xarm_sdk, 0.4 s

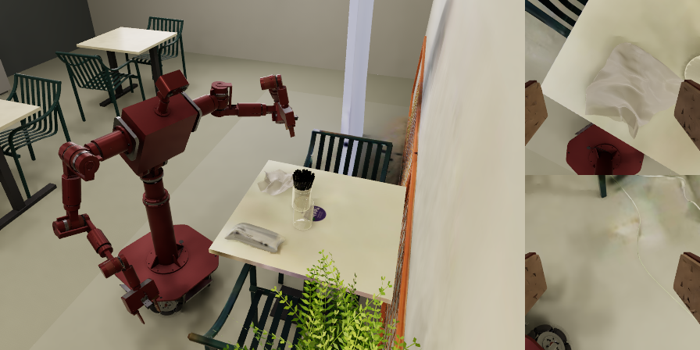R 473 -413 -217, 42 0 -91, -1 -100 -1, 74. L 474 553 302, 13 17 -98, 81 -59 0, 74. Base. Head 0 44. Camera 1555 -911 1266, -54 62 -56, 76 65 0
right.set_servo_cartesian([473.1, -413.0, -216.6, -179.6, -24.5, -0.9])
right.set_gripper_position(850)
left.set_servo_cartesian([474.3, 553.4, 302.5, 179.9, -12.5, 54.1])
left.set_gripper_position(850)
base.move(0.0, 0.0, 0.0)
head.move(0.0, 44.0)

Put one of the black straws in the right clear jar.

right.set_servo_cartesian([473.0, -413.1, -216.6, -179.6, -24.5, -0.8])
left.set_servo_cartesian([474.6, 553.2, 302.4, 179.9, -12.5, 54.1])
base.move(18.7, -5.4, -2.1)
head.move(0.0, 43.9)
